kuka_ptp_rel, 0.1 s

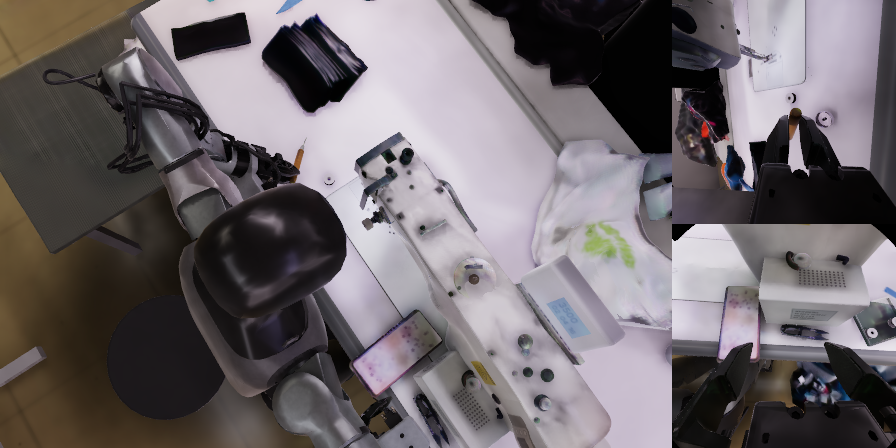R joints 62 -107 39 -29 49 -63 -33, 76 -264 93, 67 6 -74, 8 -100 0, 81. L joints -27 116 -93 -47 9 6 33, 136 188 72, 61 -37 -70, -74 4 -67, 11. Camera 55 -92 1051, 10 16 -98, 85 -53 0

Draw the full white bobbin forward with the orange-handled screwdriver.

R: GRIP(81.8)
L: PTP_REL {A1 -0.12, A2 0.55, A3 0.46, A4 0.35, A5 0.33, A6 0.27, A7 -1.37}
L: GRIP(0.0)
